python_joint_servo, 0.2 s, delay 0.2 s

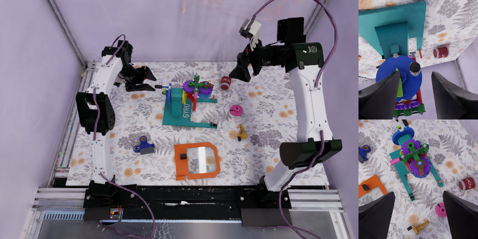R joints 4 95 121 -72 -45 -35, 359 -165 387, 44 75 -49, 87 -50 0, 69. L joints -12 129 124 -74 24 -93, 467 155 162, 16 -42 -90, 98 -7 20, 44. Camera -194 15 965, 51 2 -86, 1 -100 -1
right.servo_j([0.076, 1.663, 2.109, -1.256, -0.791, -0.610])
right.gripper.move(0.069)
left.servo_j([-0.206, 2.255, 2.158, -1.299, 0.412, -1.623])
left.gripper.move(0.044)

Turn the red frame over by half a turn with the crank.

right.gripper.move(0.070)
left.servo_j([-0.239, 2.254, 2.113, -1.239, 0.393, -1.638])
